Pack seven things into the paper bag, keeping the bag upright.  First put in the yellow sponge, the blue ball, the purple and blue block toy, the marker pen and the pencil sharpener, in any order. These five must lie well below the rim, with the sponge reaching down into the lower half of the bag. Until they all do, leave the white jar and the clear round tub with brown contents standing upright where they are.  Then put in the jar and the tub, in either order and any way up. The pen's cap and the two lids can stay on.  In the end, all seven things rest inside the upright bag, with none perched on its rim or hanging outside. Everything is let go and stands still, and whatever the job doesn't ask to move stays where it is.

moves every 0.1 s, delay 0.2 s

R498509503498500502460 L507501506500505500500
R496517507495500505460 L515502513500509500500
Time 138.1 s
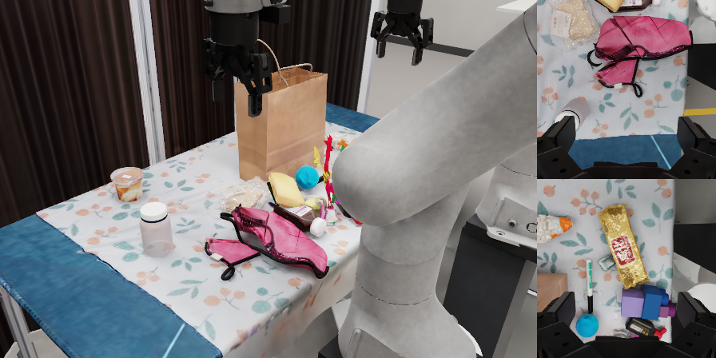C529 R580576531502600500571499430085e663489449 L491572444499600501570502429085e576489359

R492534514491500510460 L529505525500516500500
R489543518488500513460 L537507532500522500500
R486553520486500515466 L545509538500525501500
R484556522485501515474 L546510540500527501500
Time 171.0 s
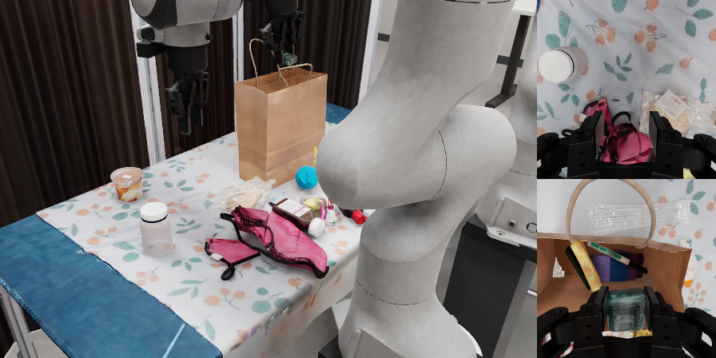C529 R513576536510598518567480572030e616485482 L465594472499600498535503594039e538483393

R498501500 L471531464
L477530471501502500500
L480528476
L487520488
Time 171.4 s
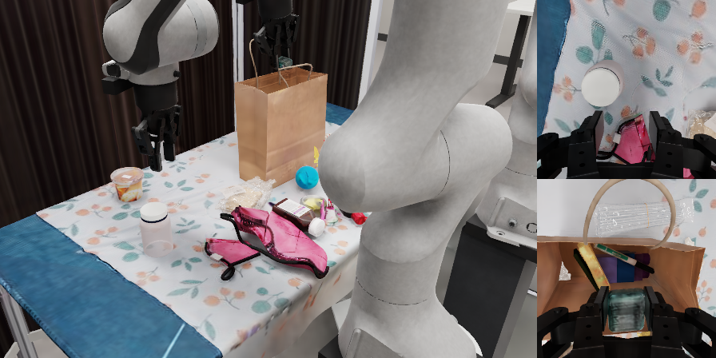C529 R511577534510598518569480570030e614485482 L453606456499600499537501593039e535483394

L492515493
L497505499
L498501500
hold
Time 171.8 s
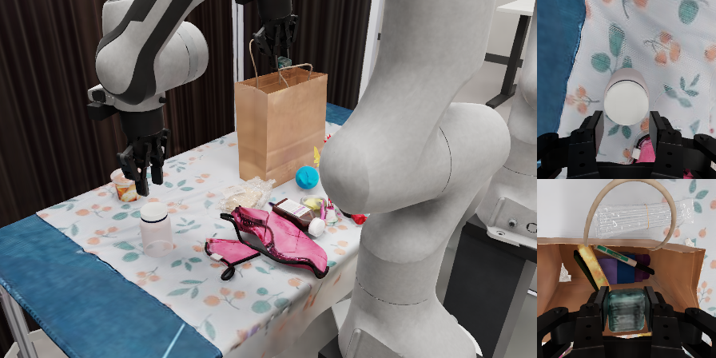C529 R511577534510598519569480570030e614486483 L449614450499600499538501593039e532485398

hold
R502505501496501495490
R505510502491502491490
R506525503492501493490
R506535504
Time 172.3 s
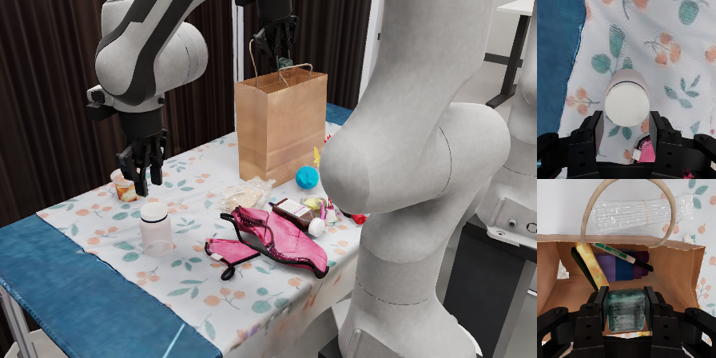C529 R512579534515598515569479570030e613486483 L448614450499600499538501592039e531485398

R510543501
R510542502
R509540505
R509541505
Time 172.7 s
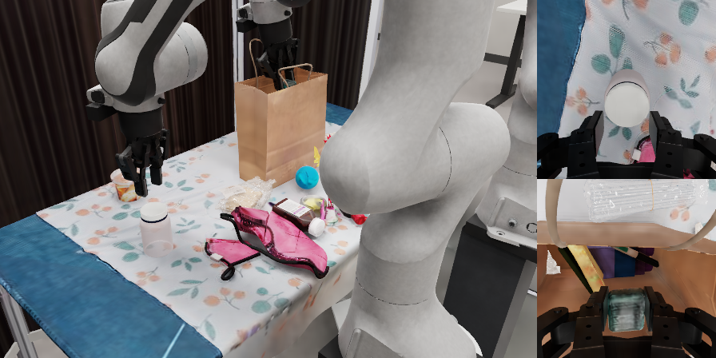C529 R515594536519598511568479570030e607489487 L448614450499600499538501592039e531485399

R508541504
R508540504
R505533505
R503526506
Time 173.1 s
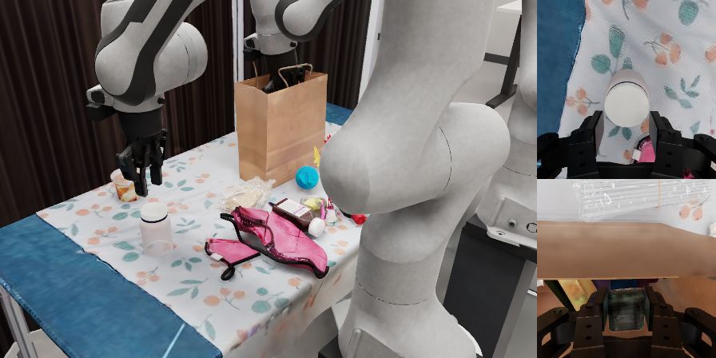C529 R519611538519598511568479570030e603491490 L448614450499600499538501592039e531485399

R501516504
R502512502
R502505500
hold
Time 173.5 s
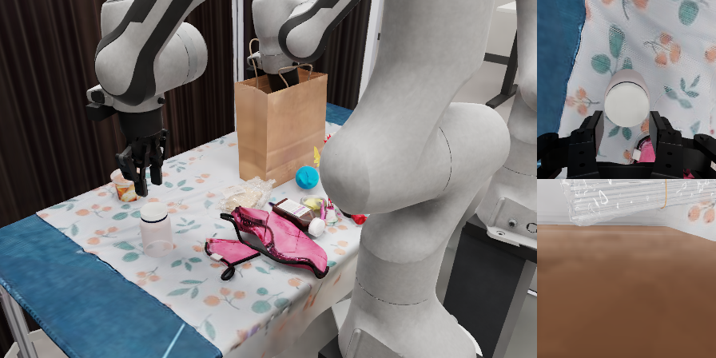C529 R520621539519598511568479570030e600494493 L448614450499600499538501592039e531485399

hold
hold
hold
R500499500500500500518
R500499500500500500518
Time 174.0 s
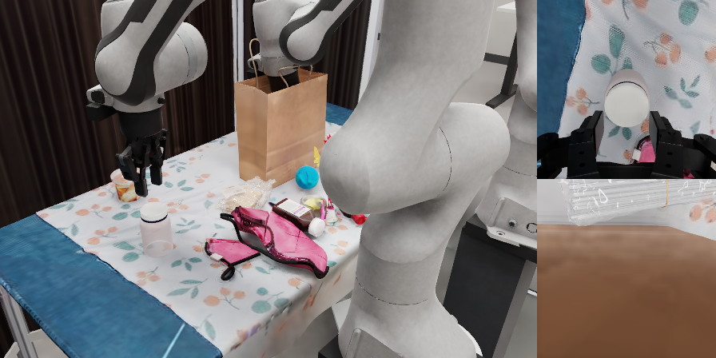C529 R520622539519598511568479570030e599494493 L448614450499600499538501592039e531485399

R500499500500500500518
R500499500500500500512
R499489497
R498478495
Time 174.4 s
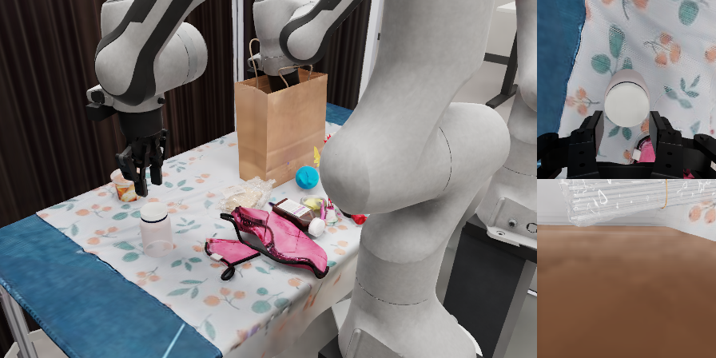C529 R520622540519598511568479570046e600494493 L448614450499600499538501592039e531485399

R495458493
R493449491
R492444490
R492445490
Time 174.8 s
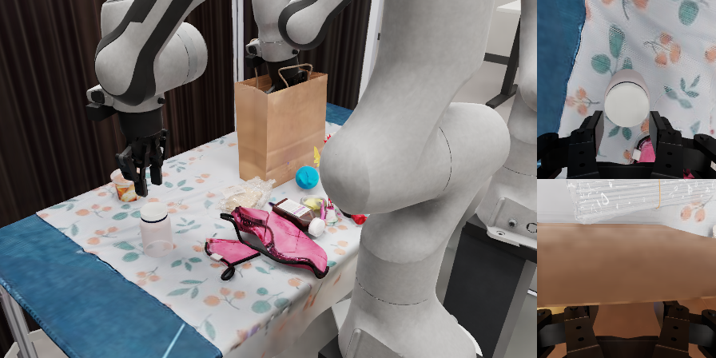C529 R519613538518598511568479570048e603491491 L448614450499600499538501592039e531485399

R492444491
R491441490
R513450503497503509500
R535460516494507518500
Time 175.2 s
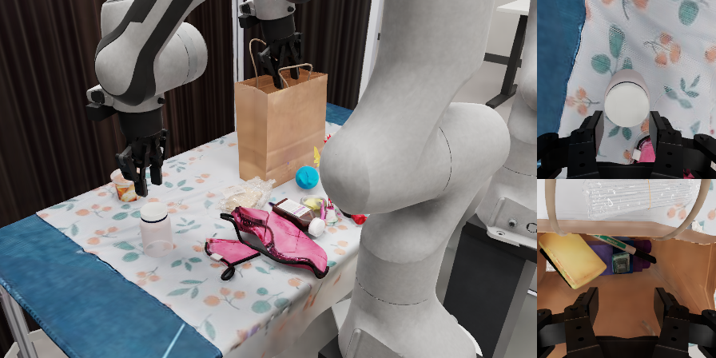C529 R516586534518598512568479570048e613487484 L448614450499600499538501592039e531485399

R560486521492508525500
R562504511492507526500
R549532492494505525500
R541546484495504523500
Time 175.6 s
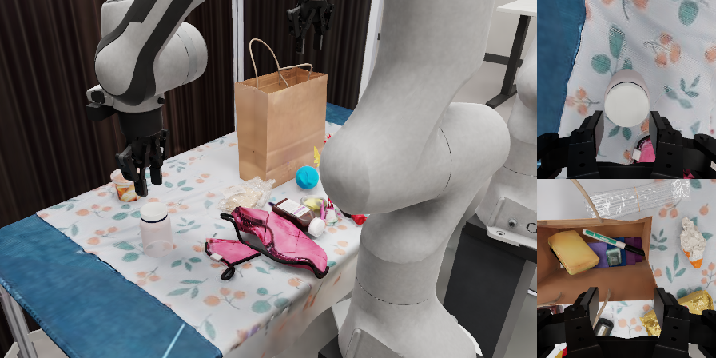C529 R532572540493600503577503563048e633482476 L448614450499600499538501592039e531485399

R523554476496503519500
R510552475498502516500
R497547476499502513500
R494547477499502511500
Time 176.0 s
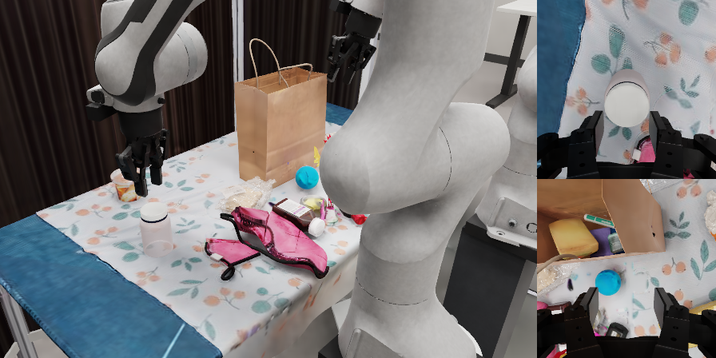C529 R547590533465593497576531557048e651482469 L448614450499600499538501592039e531485399

R493539483499502508500
R492531487500502506500
R492521491500501505500
R493519492500500504500
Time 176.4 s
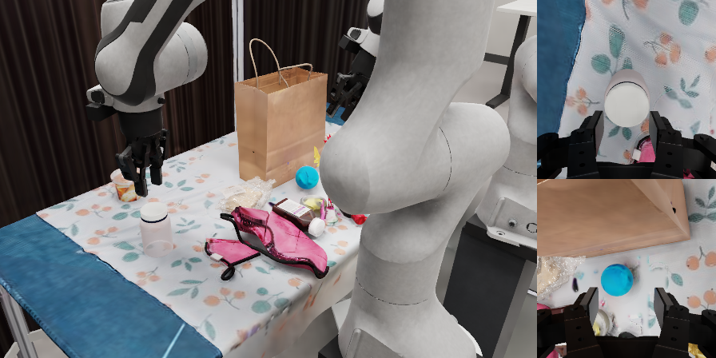C529 R546608524453588497573541555048e646482479 L448614450499600499538501592039e531485399

R494517495500501503500
R493516495500501503500
R492519493500501503500
R491522492500501503500
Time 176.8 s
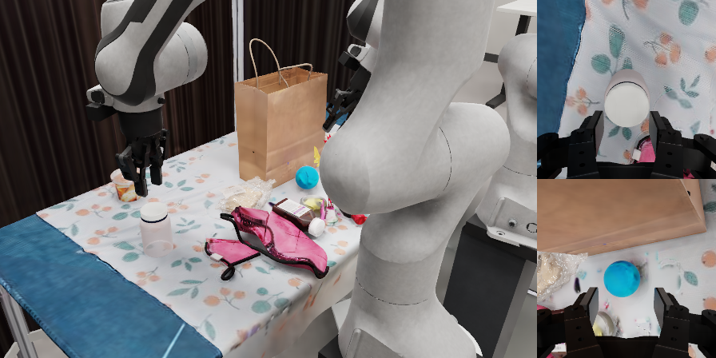C529 R544616520448585497571545554048e636482484 L448614450499600499538501592039e531485399

R491524493501501504500
R490525492501501504500
R492519493500501503500
R493514496
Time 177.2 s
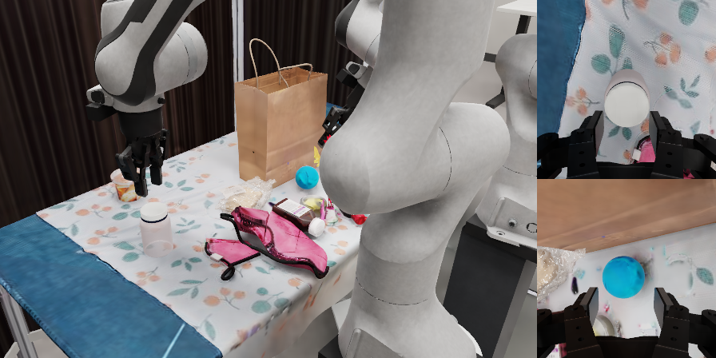C529 R541624517445584497570548553048e623483482 L448614450499600499538501592039e531485399

R495505499
R497502501
hold
hold
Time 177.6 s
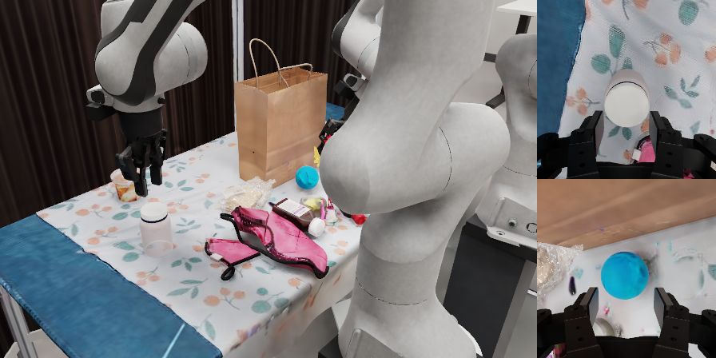C529 R539630514443582497569549553048e614485479 L448614450499600499538501592039e531485399

hold
hold
hold
hold
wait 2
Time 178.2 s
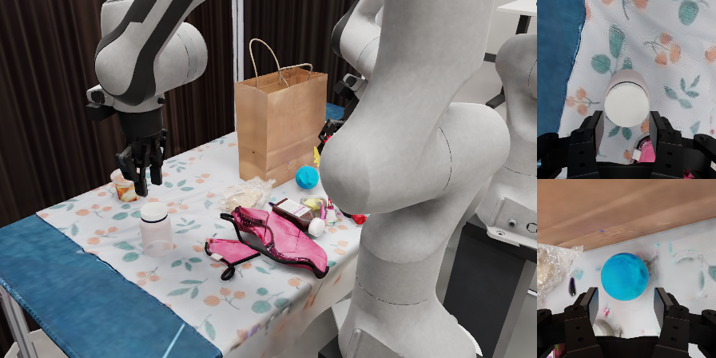C529 R539630514443582498569549553048e613485479 L448614450499600499538501592039e531485399

R494508500500500501532
R487517500501500501532
R481527500501500500530
R479529498500500499521
R482522498500500500513
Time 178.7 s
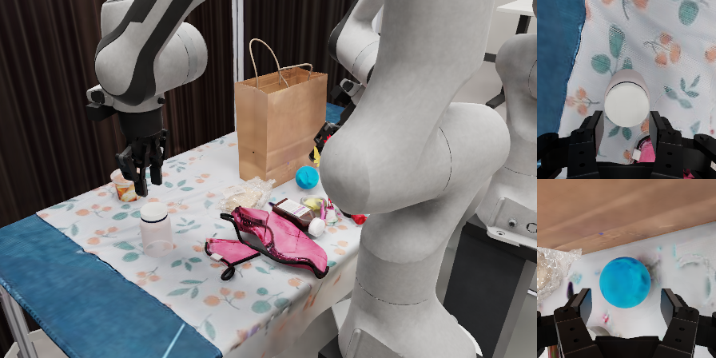C529 R536635515442582498568550553063e607488477 L448614450499600499538501592039e531485399

R488516500500500500505
R493509500
R495507499
R497503499
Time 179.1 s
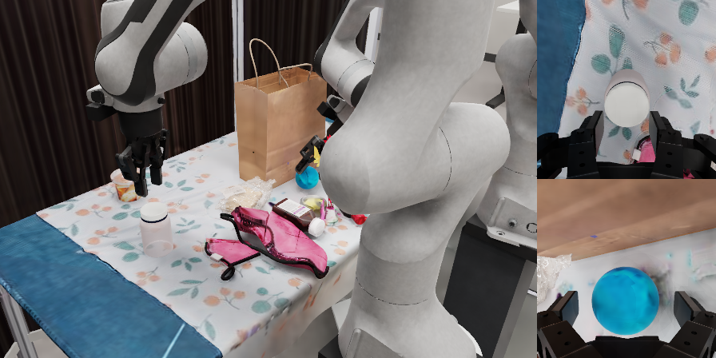C529 R529644514442582498568549554080e594494473 L448614450499600499538501592039e531485399

hold
hold
hold
hold
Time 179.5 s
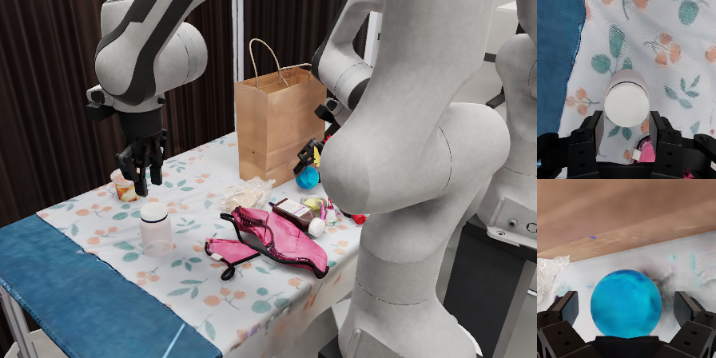C529 R528645514442582498568549554080e592496472 L448614450499600499538501592039e531485399

R501500499500500500460
R501499500500500500460
R501499500500500500460
R500499500500500500460
R500500499500500500460
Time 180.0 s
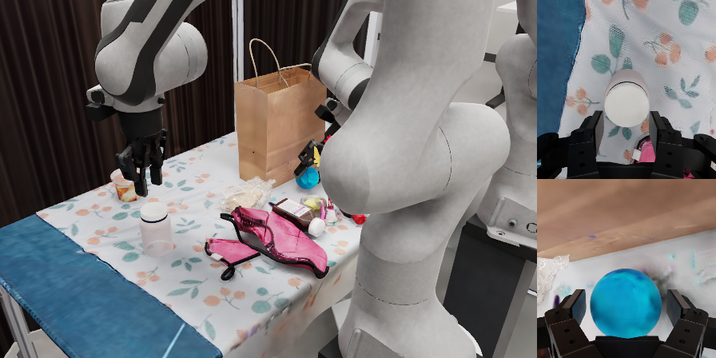C529 R528645514442582498568550553064e592496472 L448614450499600499538501592039e531485399

R500500499500500500460
R500489500500500500460
R500478500500500500460
R511458505500500499460
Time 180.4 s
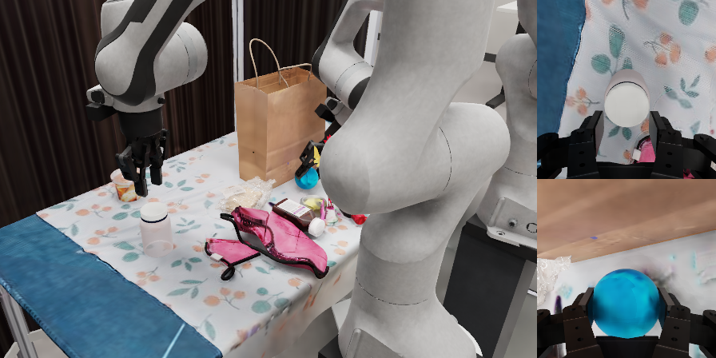C529 R528644514442582498568550553049e595494473 L448614450499600499538501592039e531485399

R522448510500500498490
R527446514500499497490
R524451514501499496490
R518466510501499495490
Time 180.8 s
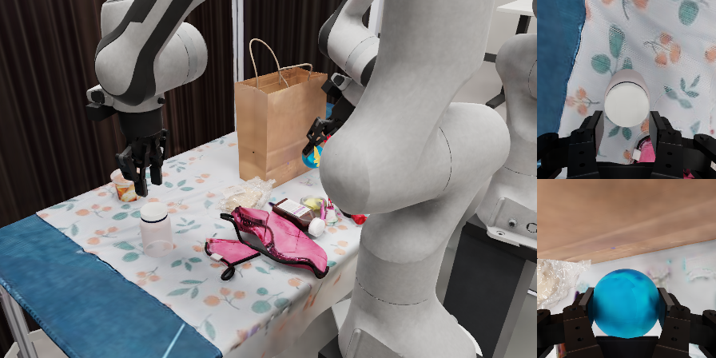C529 R533627517444583499569548554049e612486478 L448614450499600499538501592039e531485399

R513475506500499496490
R512481506500500496490
R511479508500500497490
R512472509501500496490
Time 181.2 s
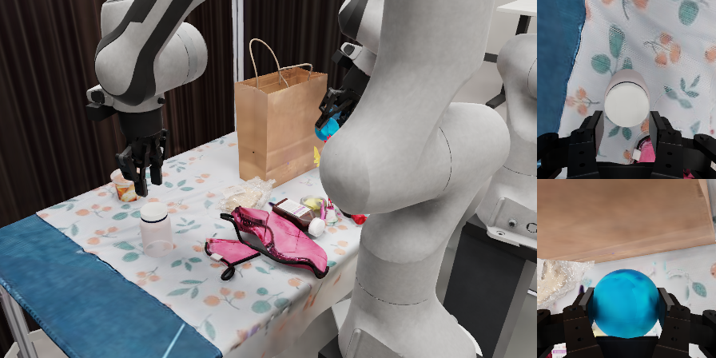C529 R540613521448586499571543556049e635482483 L448614450499600499538501592039e531485399

R514468511501499494490
R516452519502499490490
R516440523503499487490
R504435528504499483490
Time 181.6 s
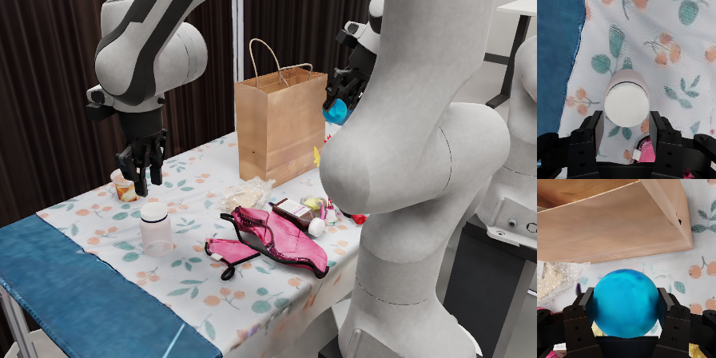C529 R545601526454589500573537558049e649482475 L448614450499600499538501592039e531485399

R491440527505499480490
R467455523507498476490
R453466519509497473490
R443486506509497474490
